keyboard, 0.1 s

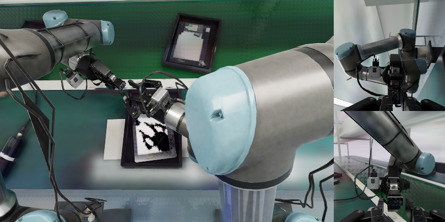R -145 577 332, -80 17 57, 58 0 81, 39. L -173 582 353, 80 -17 -58, 14 99 -10, 15. Camera 779, -3 91 40, 100 4 0

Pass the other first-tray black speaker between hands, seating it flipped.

L> x15
